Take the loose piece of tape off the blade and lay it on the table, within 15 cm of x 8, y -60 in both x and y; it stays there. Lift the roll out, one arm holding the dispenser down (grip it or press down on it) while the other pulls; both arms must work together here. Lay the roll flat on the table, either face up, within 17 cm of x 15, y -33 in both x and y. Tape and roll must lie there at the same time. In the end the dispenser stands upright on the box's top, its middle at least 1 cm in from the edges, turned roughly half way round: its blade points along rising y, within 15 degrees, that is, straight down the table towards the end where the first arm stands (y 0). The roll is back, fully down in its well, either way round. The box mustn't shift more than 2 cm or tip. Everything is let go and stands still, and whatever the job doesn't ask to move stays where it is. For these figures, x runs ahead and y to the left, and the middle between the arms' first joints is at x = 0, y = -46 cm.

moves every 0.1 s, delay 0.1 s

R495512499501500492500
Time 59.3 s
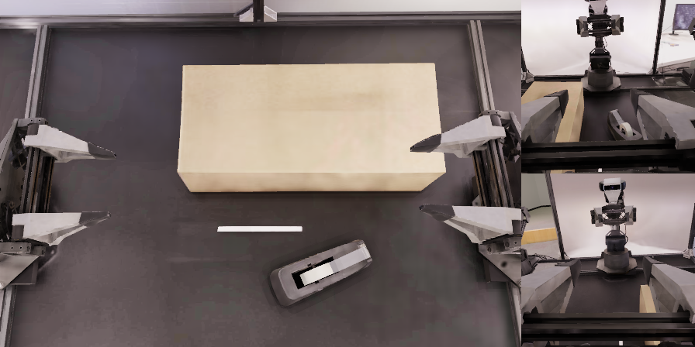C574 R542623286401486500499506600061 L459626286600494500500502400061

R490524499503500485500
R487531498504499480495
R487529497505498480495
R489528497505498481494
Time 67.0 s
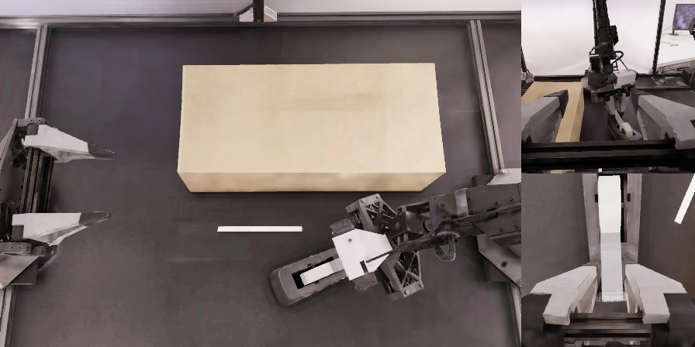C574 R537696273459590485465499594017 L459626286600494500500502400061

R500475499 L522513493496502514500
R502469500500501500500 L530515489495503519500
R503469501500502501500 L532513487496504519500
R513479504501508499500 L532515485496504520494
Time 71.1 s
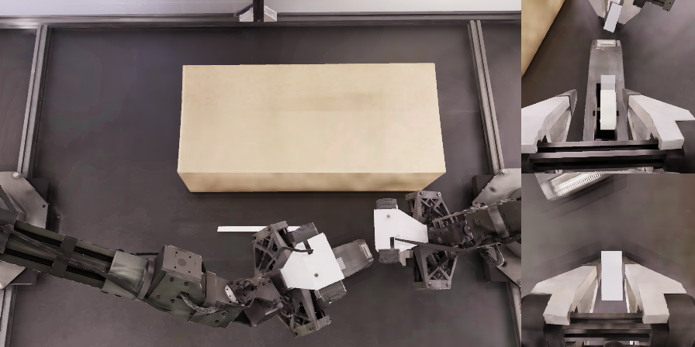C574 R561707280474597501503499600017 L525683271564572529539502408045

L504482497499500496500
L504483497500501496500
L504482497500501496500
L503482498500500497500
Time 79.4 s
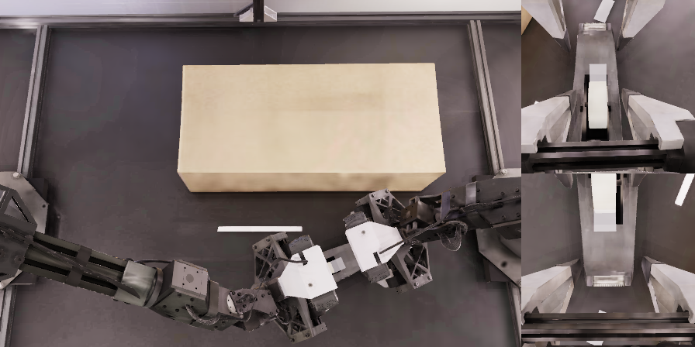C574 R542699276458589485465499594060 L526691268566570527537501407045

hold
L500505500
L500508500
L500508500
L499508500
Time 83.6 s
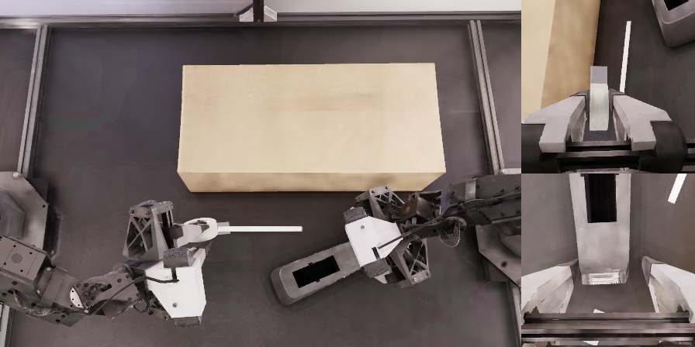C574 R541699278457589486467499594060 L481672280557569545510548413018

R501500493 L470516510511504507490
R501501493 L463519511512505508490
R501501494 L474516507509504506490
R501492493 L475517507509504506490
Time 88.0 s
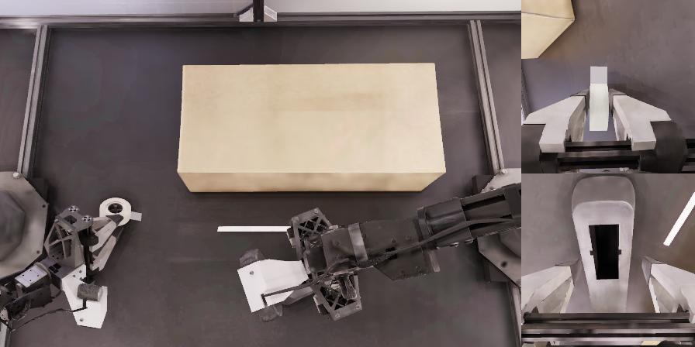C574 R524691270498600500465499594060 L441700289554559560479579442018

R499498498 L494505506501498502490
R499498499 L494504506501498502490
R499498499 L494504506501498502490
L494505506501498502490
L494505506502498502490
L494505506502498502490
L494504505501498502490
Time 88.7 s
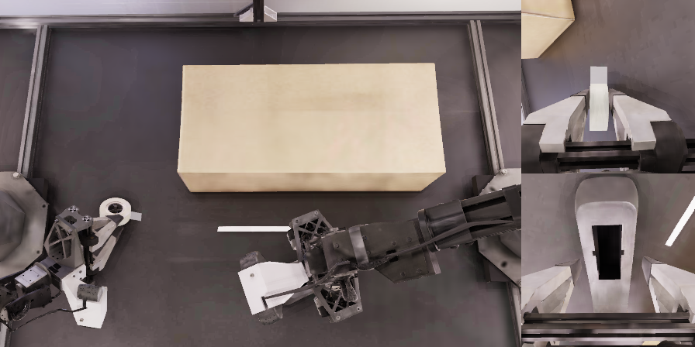C574 R524691269498600500465499594060 L441700289554559560479579442018

L494504506501498502490
L494505506501498503490
R500506499501499500500 L494505506501498503514
R500513498 L494505506501498502513
R500517497 L494504506502498502509
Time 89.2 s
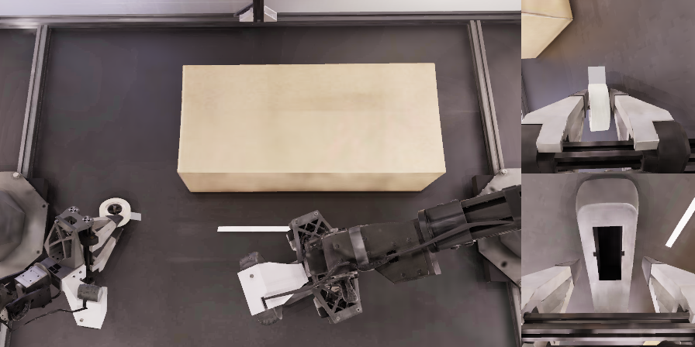C574 R523691269497600500465499594060 L441701289553560560478578441025

R503519499500499498500 L495502507502498502500
R505519501500499497500 L493502500502499502500
R506519502501499497500 L492502494503499502500
R507520502501499497500 L492501489503500501500
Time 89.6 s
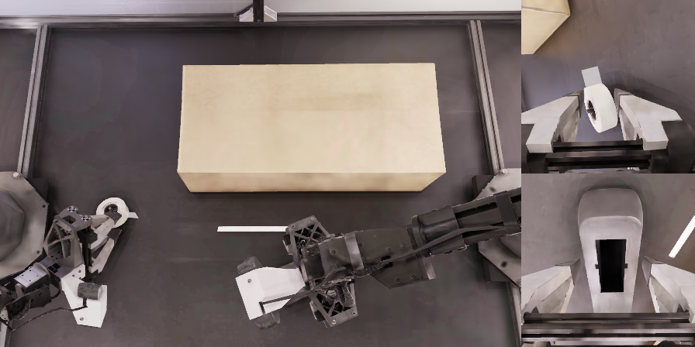C574 R522694268495600500464498593060 L440701290552560560479578441029

R506520503 L493501486
R506515503 L493494486501499503500
R506511502 L493488487500499506500
R507510502 L495480490496499509500
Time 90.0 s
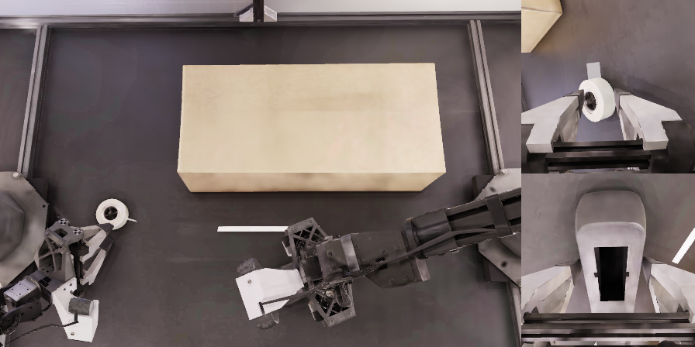C574 R522698268495600500464498593060 L437700284551561561475577442029

R506509502 L496477493494498512500
R507509503 L498482498493497514531
R507509502 L499488502492497516531
R507509502 L501493505491497517518
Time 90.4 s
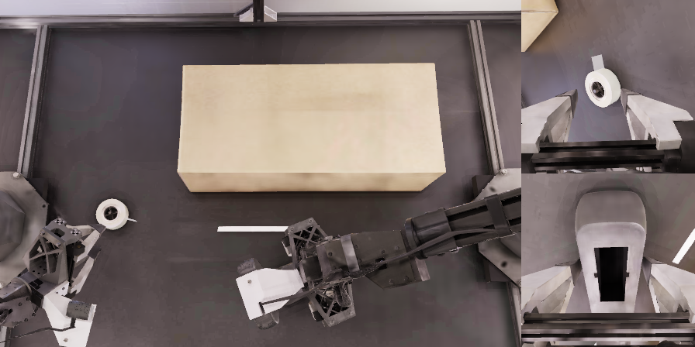C574 R522698268495600500464498593060 L435694282543571556465570438042

R506508503 L502496505491497517500
R506508503501500497474 L502499506491497517500
R506508503501500497474 L503500505490497517500
R506508503501499497481 L504501506490497518500
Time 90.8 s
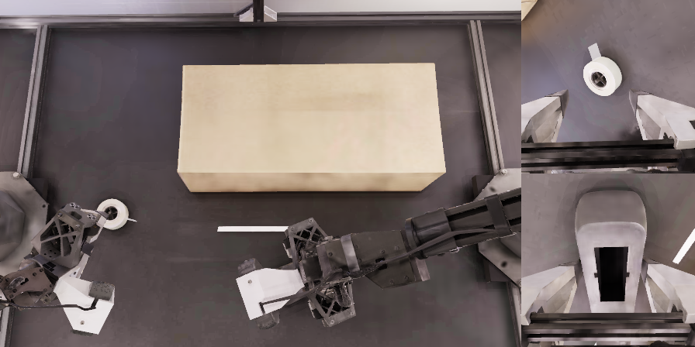C574 R522698268495600500464498593054 L434692284525584549451554432060

R506508503501499497481 L504501507490497518500
R506508503501499498481 L504502507490497519500
R506508503 L504503507490498519500
R506508503 L504503507490497519500
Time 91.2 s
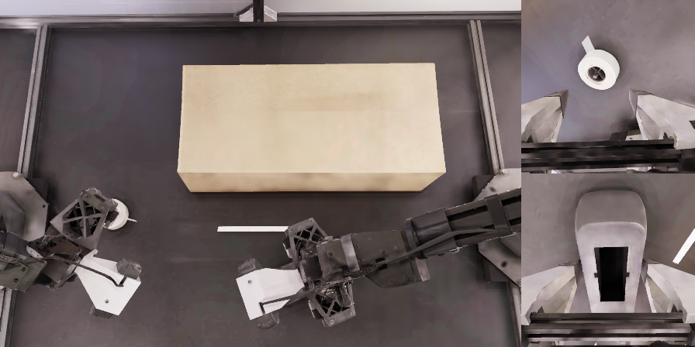C574 R522698268495600500464498593054 L435692288501593537441531426060

R506508502 L504503507490497519500
R506508503 L504504507491498517500
R506509502 L503505506492498516500
R506509503 L504504504495498510500
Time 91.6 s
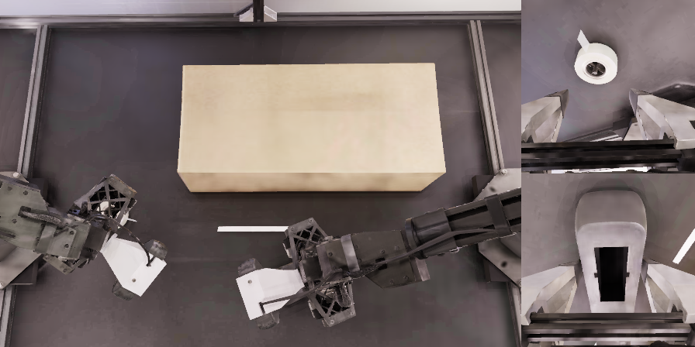C574 R522698268495600500464498593054 L435693291480594527437509423060

R506508503 L504506501497498505500
R506508502 L503508500498499503500
R506508502 L504509500498500503500
R506509502 L504510500498500503500
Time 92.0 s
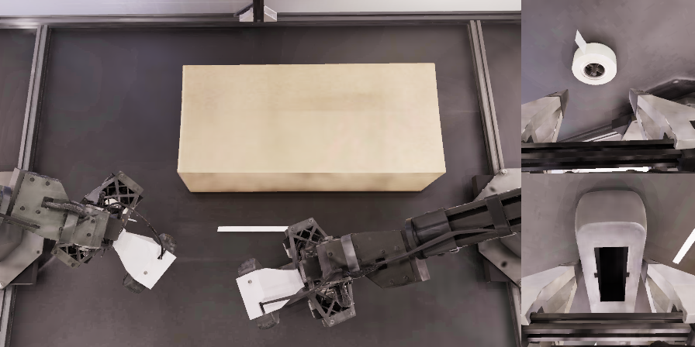C574 R522698268495600500464498593054 L435694291473593524437502422060

R506509503 L504507500
R505508503 L503504500
R506508503 L504502500
R506508502 L504502500
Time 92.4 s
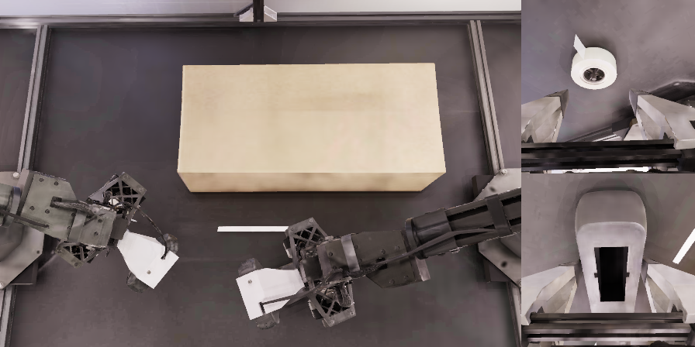C574 R522698268495600500464498593054 L435696292472593523437501422060

R505508503 L504502500
R505508503 L504502500
R506508502 L503502499
R506508502 L503502499
R506508503 L503502500
R506508502 L504501500
R506508503 L503502500
R506508503 L503502500
R506508503 L504501499
R505508503 L503502500
R505496503501501497490 L501511505
R505485504501502497490 L499521509
R504476508501509497490 L497525509
R497467510500516501490 L496524505
R492462512499521503490 L497522502
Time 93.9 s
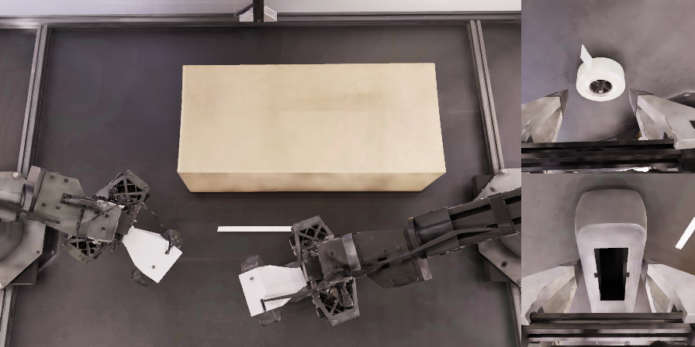C574 R525695268501600501470499595054 L436701294473594523437501422060

R491462516499523503490 L497521501
R491462517500524503490 L497514501
R491462516500523503490 L496508501
R492462515500523503490 L496505501
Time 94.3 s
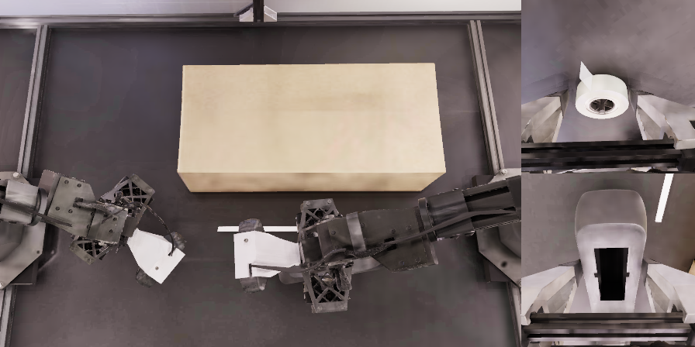C574 R524686272501600501493499600054 L436706294473594523437501423060

R492461515500523503490 L496504501
R492462516500523503490 L496504501
R493462517500523503490 L496504501
R493464517500523503490 L497503501
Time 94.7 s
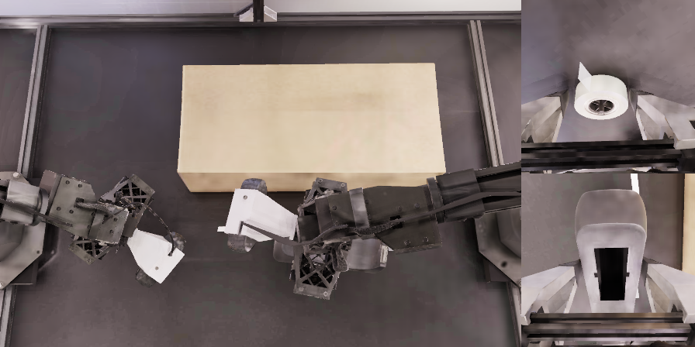C574 R522675276502600501525498597054 L436707294473594523437500422060

R493466516500523503490 L498502501
R493470516500523503490 L498502501
R493473516500523503490 L498502501
R493477516500524503490 L498503500
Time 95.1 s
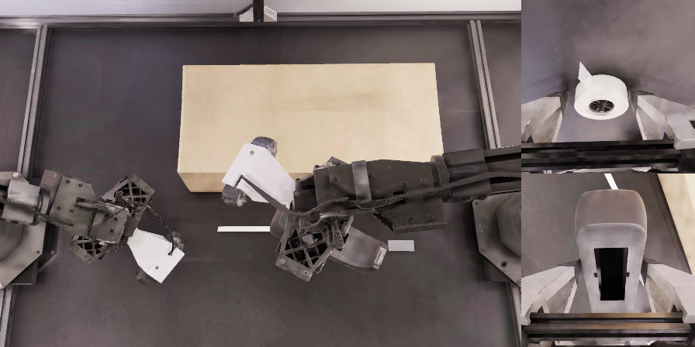C574 R520668280502600501548498588054 L435707294473593523437500422060

R494479516500524503490 L498502500
R494482517500523503490 L498501500
R494483517500523503490 L499501500
R494485517500523503490 L499502500
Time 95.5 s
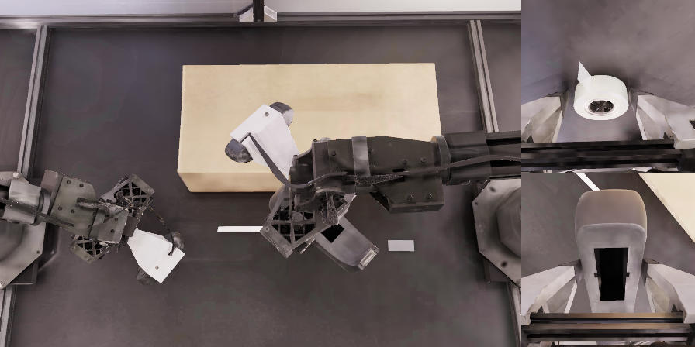C574 R518663285502600501574498568054 L435707294472593523437500422060

R494487517500523503490
R494489517500523502490 L499501500
R494490516500523502490 L499501500
R494493516501523501490
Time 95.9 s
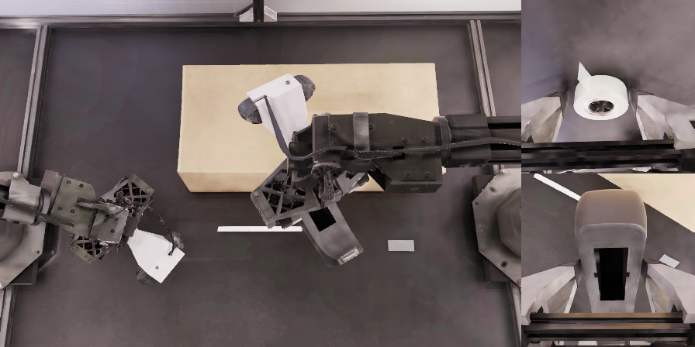C574 R517660289501600500590499544054 L435707294472593523437500422060

R494495516501523501490
R494497517501523501490 L499502500
R494497518500523501490
R494497519500524501490 L498501500
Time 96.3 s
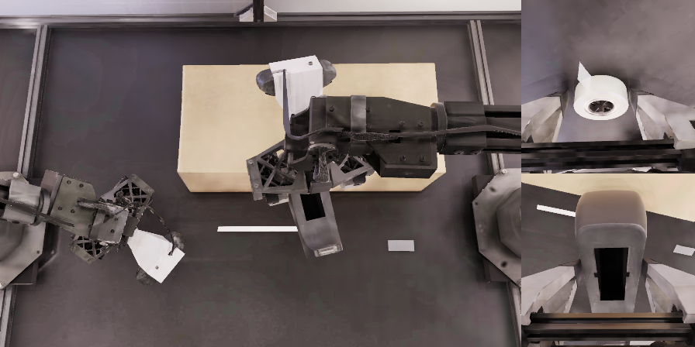C574 R515659293501600500599499517054 L435707294472593523437500422060

R494497519501524501490 L499501500
R495497518501523501490 L499501500
R495497517501523501490 L498501500
R495498518500523501490 L499501501
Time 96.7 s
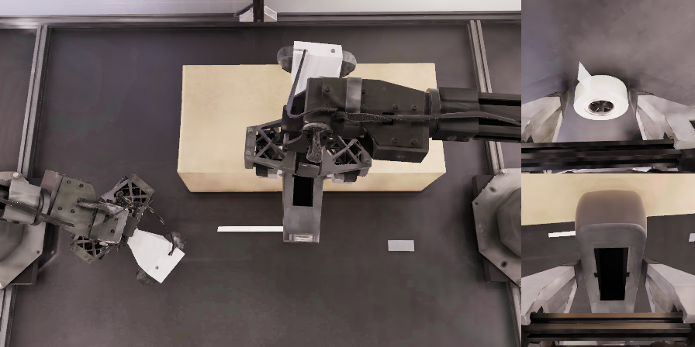C574 R513659298501600500599499488054 L435707294472593523437500422060

R495497518500523501490
R495498518500523501490 L499501500
R495497517500523501490 L498501500
R494498517500523500490
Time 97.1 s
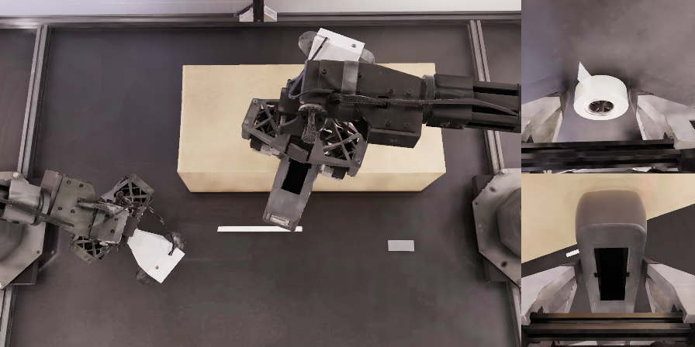C574 R512660303501600499592499460054 L435707294472593523437500422060

R495497517501523500490
R495497518501523501490
R496497518501523501490
R495497519501523501490 L499501500
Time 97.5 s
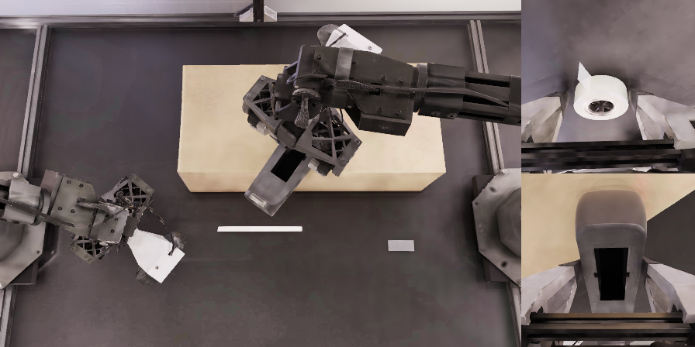C574 R511660307501600499577498436054 L435707294472593523437500422060

R495497518500523501490 L499501501
R496497518500523501490
R496498518500523501490
R496497518501524500490
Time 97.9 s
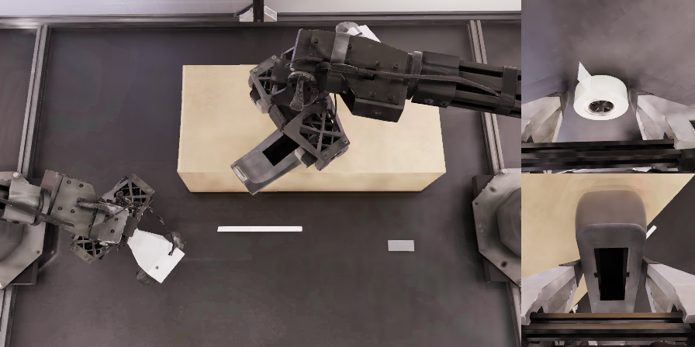C574 R510660312500600498558498419054 L435707294472593523437500422060

R496497517501524500490
R496497518501523501490
R496498518500522501490
R496501518500521501490
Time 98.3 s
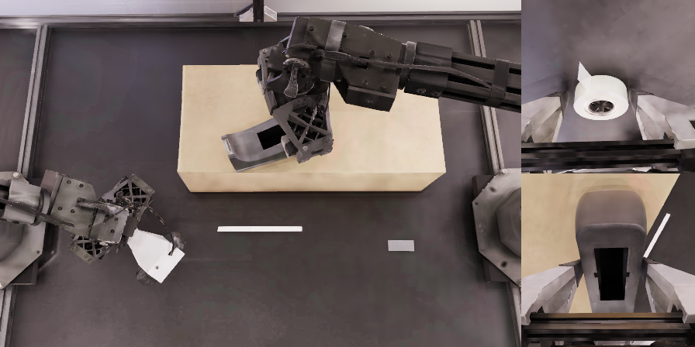C574 R508661317500600498530498404054 L435707294472593523437500422060

R496502518501520501490
R497505514501515501490
R498506511501509501490 L499501500
R499507509500505501490 L499501500
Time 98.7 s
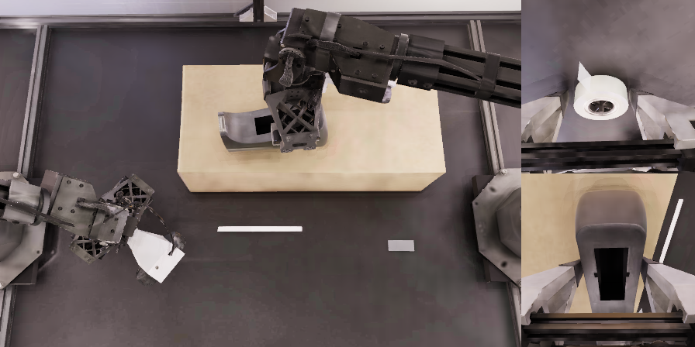C574 R508662321500600498510498400054 L435707294472593523437500422060

R501506508500504500490
R502507506
R503508505
R503510505
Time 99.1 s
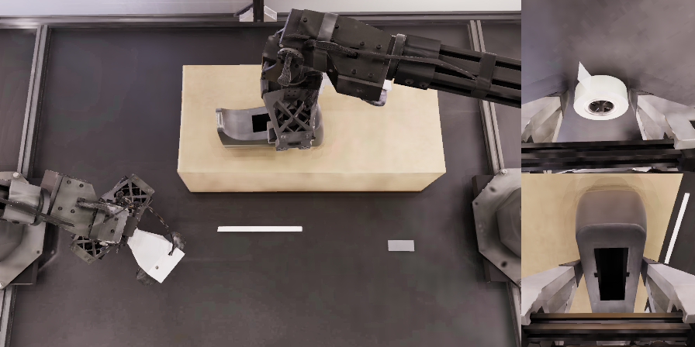C574 R507664322498600499506499400054 L435707294472593523437500422060

R503509505 L499501501
R503506505
R503503505
R503502505
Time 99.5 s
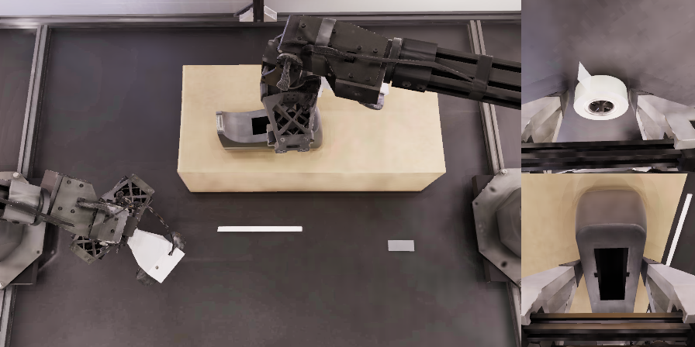C574 R506667322498600499506499400054 L435707294472593523437500422060

R503502505
R504502504
R504502504
R504502504
R504502504
R504502504
R503501505
R503501505
R504502504
R504502504
R504501504
R504501505
R504501505500501499514 L499502500500500500480
R503501504500501499507 L499501500500500500480
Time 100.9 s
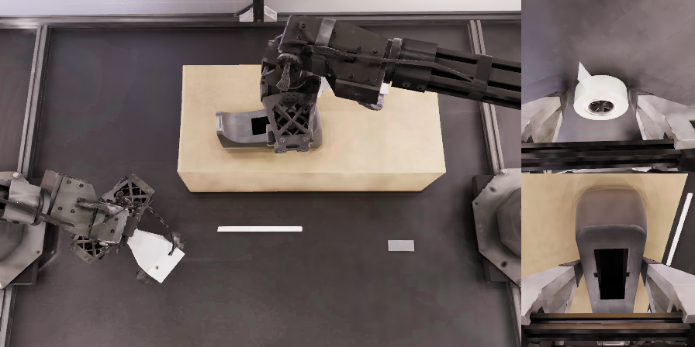C574 R506667322498600498505499400054 L435707294472593523437500422056

R503501504500500499505 L499501500500500500489
R503501502 L500501500500500500490
R502501502 L500501500500499500490
R502501502 L500501500500499500490
R502501502
R502501502
R502490502 L500488500500499499490
R502479502 L501474500
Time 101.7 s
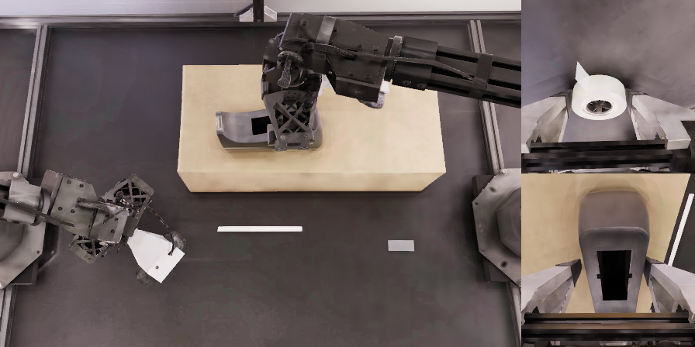C574 R507667323499600498505498400060 L435707294472593523437500422051

R503469502 L508463501502494493490
R505465502 L517459501504489487490
R517466503 L522458501505486484490
R528468503 L523457501506485483490
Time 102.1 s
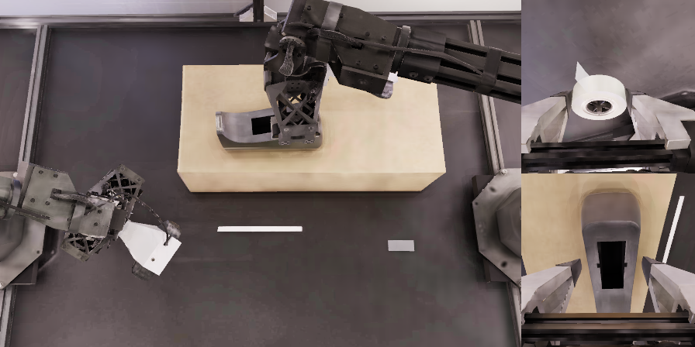C574 R508660322501600498505498400060 L435698294475594523444505418051

R537473503 L522460501506487484490
R541481502 L521464500505489485490
R539487501 L519468499504492487490
R539487501 L519468499504492487490
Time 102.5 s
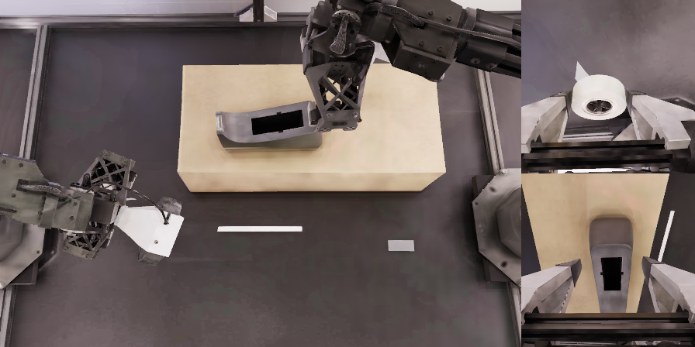C574 R520650323498600499505499400060 L441685296487595527464520409051

R540488501 L520467499504491487490
R538490501 L519468499504492488490
R539490501 L519468499505492487490
R540490501 L519467499505491487490
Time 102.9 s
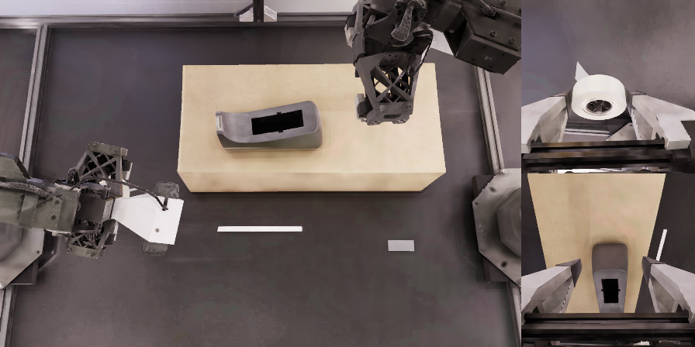C574 R532646323498600499505499400060 L445677296493595530476528407051

R538490501 L518467499504492487490
R524496501 L521465500505490485490
R510501500 L523462500506488483490
R503504499 L525464501507487483490
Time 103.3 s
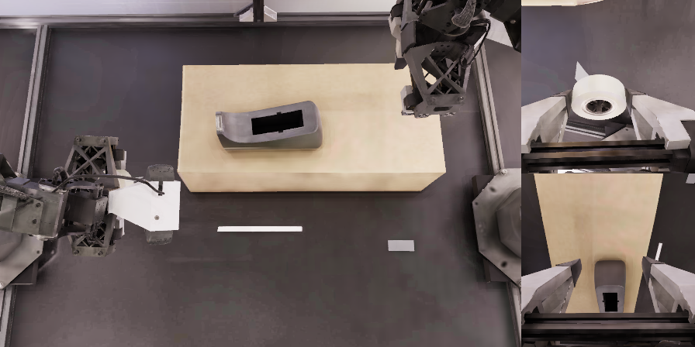C574 R544641324497600500504500400060 L450667297503593536496536407051

R501504500 L525465501507487482490
R501504500 L526469502507487482490
R501504500 L527473502507487482490
R501504500 L528476502507487483490
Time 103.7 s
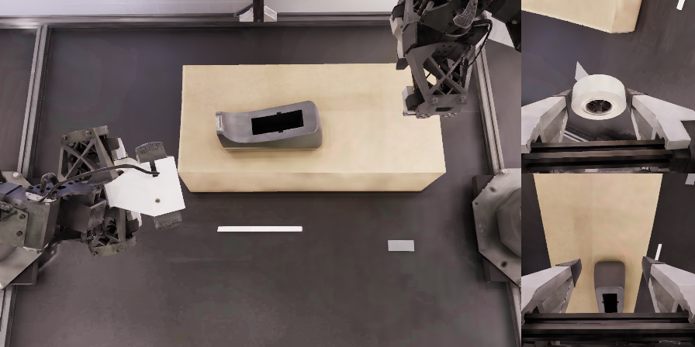C574 R545641323497600500505500400060 L457657298512588545521542412051

R501504500 L528477502507487483490
R501503500 L528479503507487483490
R500503500 L528480503507486482490
R500503500 L529482503507487482490
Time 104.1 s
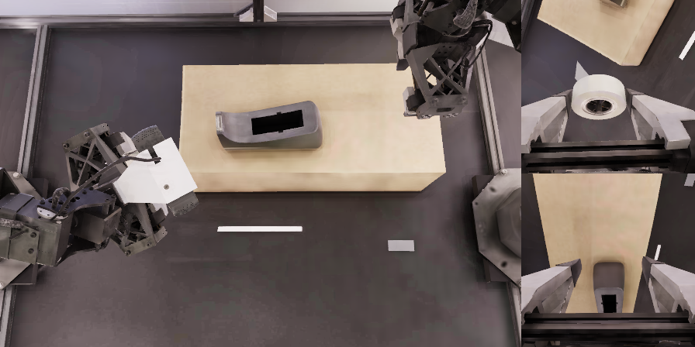C574 R545641323498600499505499400060 L464653300518583553542543420051

R500502500 L529484503508487483490
R500503501 L529485503508487483490
R499502501 L528486503508487483490
R499502501 L528486503507487483490
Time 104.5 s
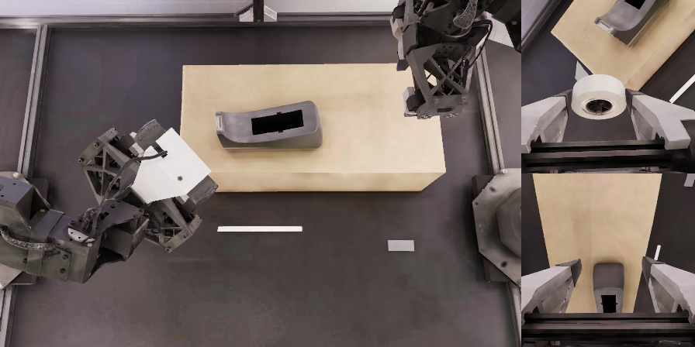C574 R545641323498600499505499400060 L473650302521573565567538436051

R499502501 L528485503507487483490
R499502501 L528486503508486483490
R500502500 L528486503508487483490
R500502500 L528486503508487483490
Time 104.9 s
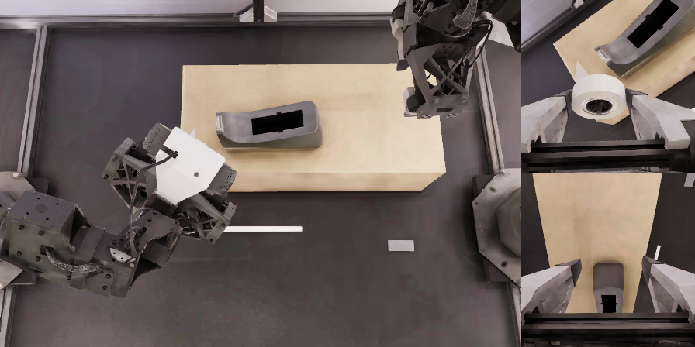C574 R545641323498600499505499400060 L481649304520564575584528454051

R500503501 L527484503508487483490
R499502501 L527484503508486483490
R500502500 L527484504507486482490
R499502501 L526485504507486483490
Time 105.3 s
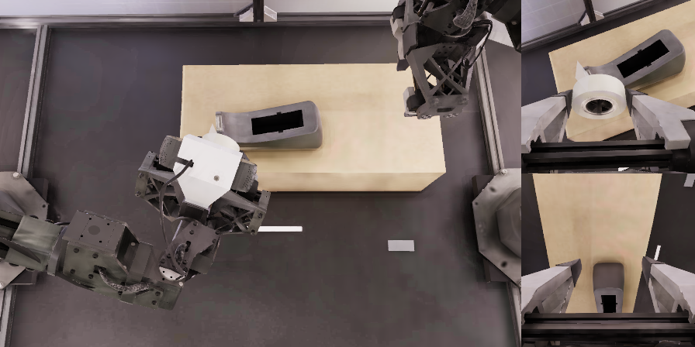C574 R545641323498600499505499400060 L489647306516554583595515472051

R499502501 L525485506507486483490
R500502501 L524487509507486483490
R500502500 L523489513507487484490
R499503501 L521492517507488486490
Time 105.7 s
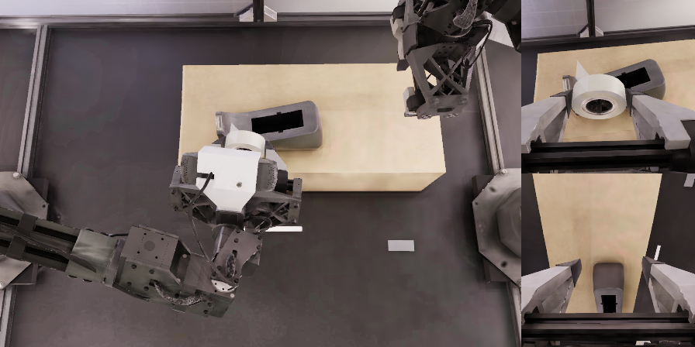C574 R545641323498600499505499400060 L497647308509545589599499490051

R499502501 L518495518506490487490
R499502501 L514494516504492489490
R499502501 L511493513503495492490
R500503501 L508492511503496493490
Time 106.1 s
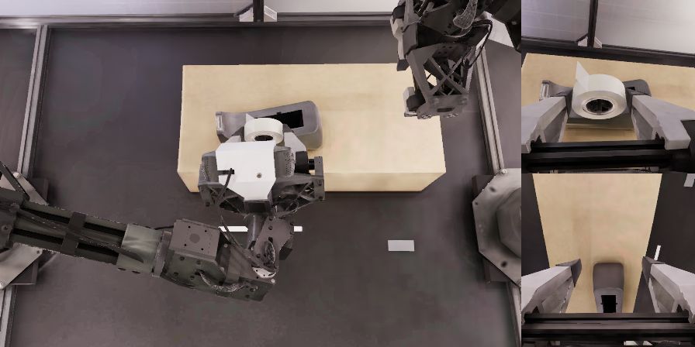C574 R545641323498600499505499400060 L502649314503539592599488502051

R500503501 L507492509503497494490
R499503501 L506491509502498494490
R499502501 L506490508502498494490
R499502500 L507489507502498494490
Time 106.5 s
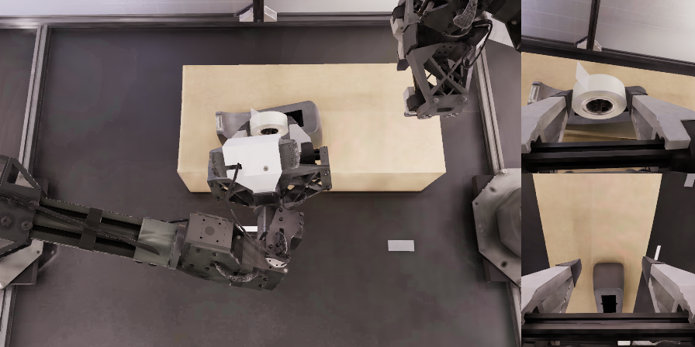C574 R545641323498600499505499400060 L504651317501538593599484506051

R499502500 L507490507502498495490
R500502500 L506489506502498495490
R499502501 L504488504502499495490
R499502501 L503486502502500496490
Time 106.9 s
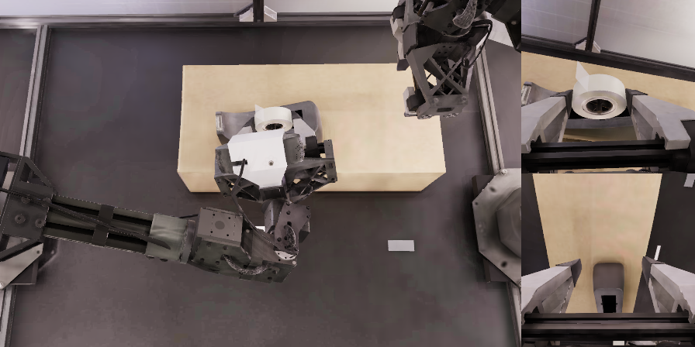C574 R545641323498600499505499400060 L505652319499537593598482508051

R499502500 L503486501501501497490
R499502500 L503487501501501497490
R499502500 L502487501501500497490
R499502500 L502486501501500497490
L502486501501500497490
R499502500 L502486501501500497490
R499502500 L502486501501500497490
R499502500 L502486501501500497490
L502486501501500497490
L502486501501500497490
L502486501501500497490
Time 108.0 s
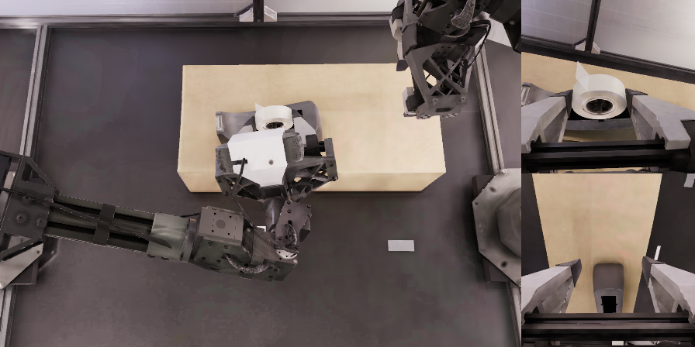C574 R545642323499600499505499400060 L505652319499536593598481508051

L502489500
L501491500
L500493501
L500493501
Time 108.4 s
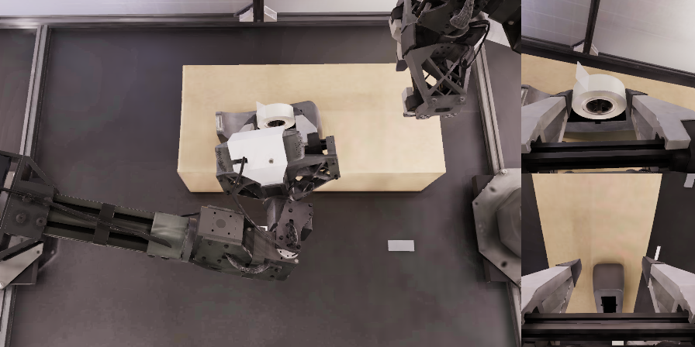C574 R545642323499600499505499400060 L506651319500536593598480508051

L500493500
L500493500
L500492500
L500493500
L500493500
L500494500
L500494500
L500494500
L500494500
L501499504
L501504508
L501507510
L499513509
L499515506
L499517502
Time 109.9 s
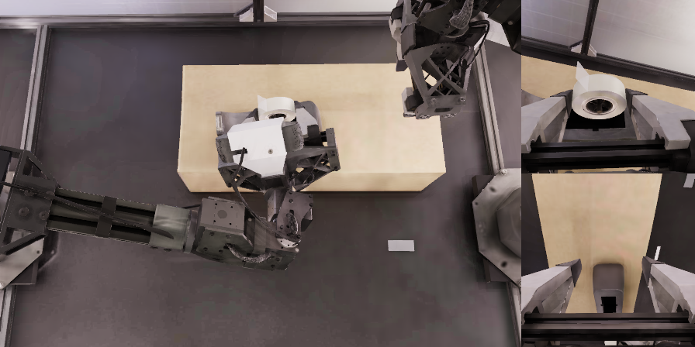C574 R545642323499600499505499400060 L506653322500536593597478508051

L499516500
L499514500
L499513500
L499512500
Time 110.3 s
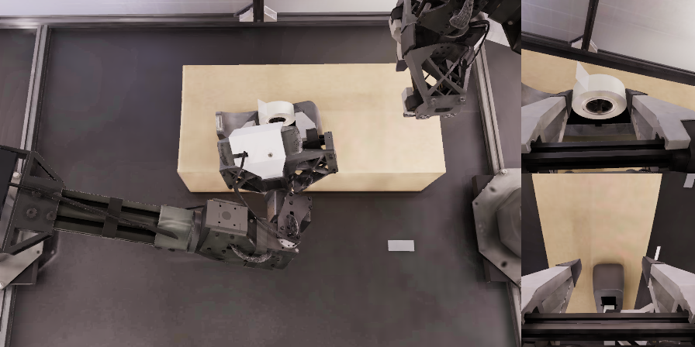C574 R545642323499600499505499400060 L506656323500536593597478508051

L499512500
L499512499
L499511499
L499508500
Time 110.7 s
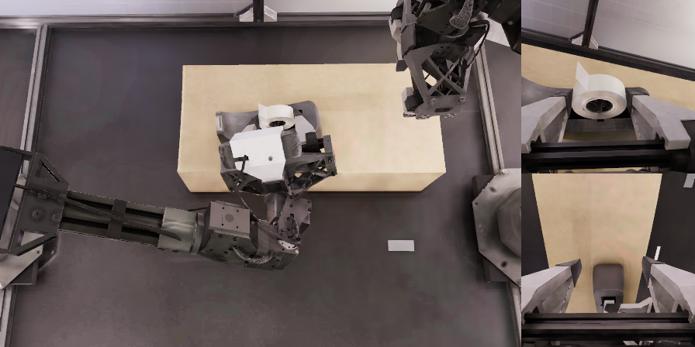C574 R545642323499600499505499400060 L506659323500536593597478508051

L499505499
L499503500
L499503500
L499503500
L498503500
L498503500
